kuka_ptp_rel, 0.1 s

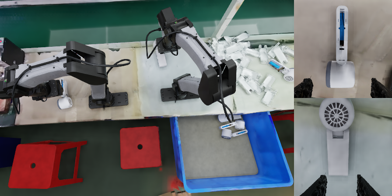R joints 19 61 47 -60 3 12, 203 -123 118, 27 4 -96, 11 -99 -1, 35. L joints 92 77 60 -71 15 84, 34 404 129, 26 3 -96, 13 -99 0, 65. Camera -247 12 859, 27 -3 -96, -10 -100 0

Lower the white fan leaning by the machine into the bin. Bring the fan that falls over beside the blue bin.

R: PTP_REL {A1 0.40, A2 0.08, A3 -0.07, A4 0.08, A5 0.02, A6 0.22}
R: GRIP(36.1)
L: GRIP(65.2)
